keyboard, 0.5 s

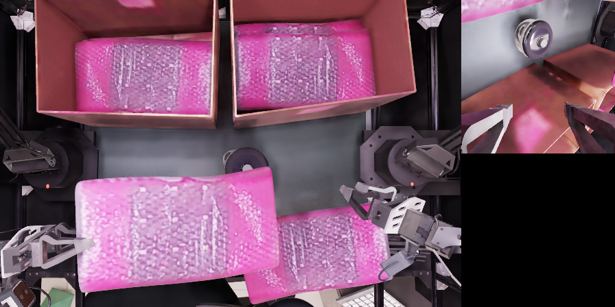R 246 631 -60, -63 72 30, -76 -65 -3, 54. L -240 551 -139, 98 18 5, 18 -98 -5, 31. Camera 921, 0 100 2, 100 0 0

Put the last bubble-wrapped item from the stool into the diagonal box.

R> d41 f19 s29 i1 q2 j3 L> d39 r39 w40 q1 j3 x31
